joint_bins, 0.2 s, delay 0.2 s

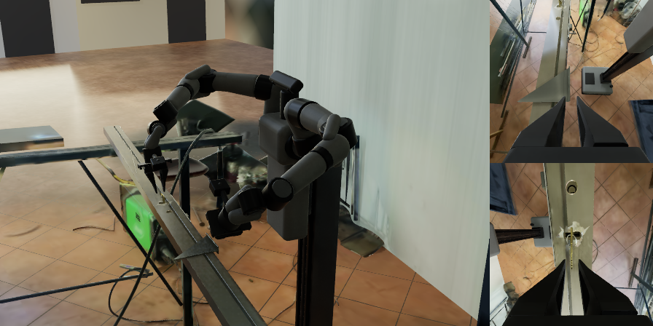R joints -92 36 -76 -98 40 48 -62, 466 -24 1112, -9 26 -96, 99 -3 -10, 21. L joints -70 85 -71 -74 51 -26 -92, 406 393 1144, 3 -70 -71, -100 -4 0, 19. Torso joints 675. Base. Camera 830 1650 1817, -34 -88 -34, -93 36 0

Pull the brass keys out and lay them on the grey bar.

129 128 128 128 128 128 128 59 126 130 129 129 129 129 124 55 128 128 128 128
